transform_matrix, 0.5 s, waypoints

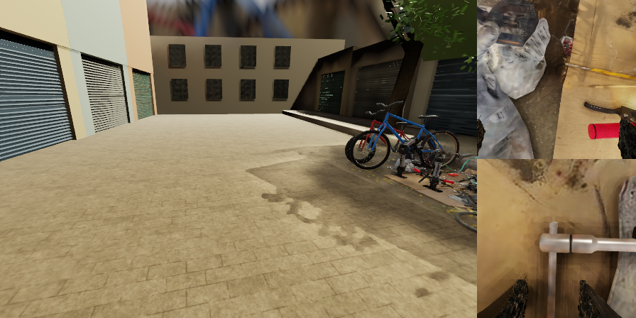R 393 14 19, 51 15 -85, 35 -94 4, 37. L 279 269 303, 46 -1 -89, -4 -100 -1, 94. Camera -2946 -2132 1131, 22 93 -28, 97 -23 0
right matrix: 0.789 0.347 0.507 0.393 0.317 -0.937 0.148 0.014 0.526 0.044 -0.849 0.019; gripper: 0.037
left matrix: 0.889 -0.036 0.457 0.279 -0.035 -0.999 -0.011 0.269 0.457 -0.006 -0.889 0.303; gripper: 0.094

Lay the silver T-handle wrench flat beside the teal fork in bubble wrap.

right matrix: 0.789 0.336 0.515 0.393 0.315 -0.940 0.131 0.013 0.528 0.059 -0.847 0.000; gripper: 0.036
